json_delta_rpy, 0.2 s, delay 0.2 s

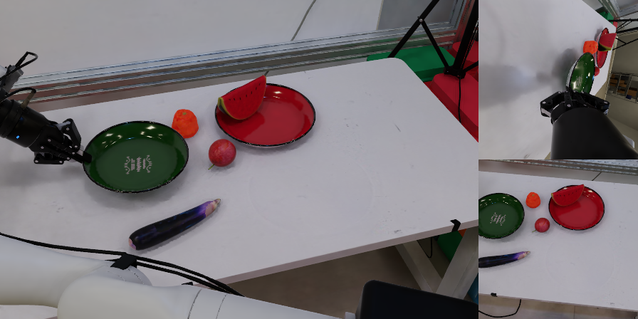R 400 408 64, 27 -64 -72, 27 -66 70, 6. Camera -278 -113 813, 70 19 -69, 26 -97 0

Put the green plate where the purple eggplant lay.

{"arm": {"position": {"x": 0.6, "y": -1.5, "z": -5.5}, "rotation": {"roll": 0.4, "pitch": -0.1, "yaw": -0.1}, "grip": 0.00}}
